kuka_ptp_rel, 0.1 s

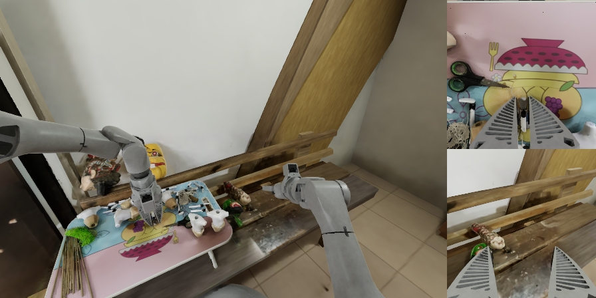R joints -65 1 0 -114 0 -69 -1, 508 -227 65, 76 0 -65, -1 -100 -1, 119. L joints -23 52 124 -80 12 -31 -54, 365 301 21, 0 0 -100, -46 89 0, 21. Base. Camera -120 23 640, 86 0 -50, 0 -100 0

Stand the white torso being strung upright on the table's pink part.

L: GRIP(14.9)
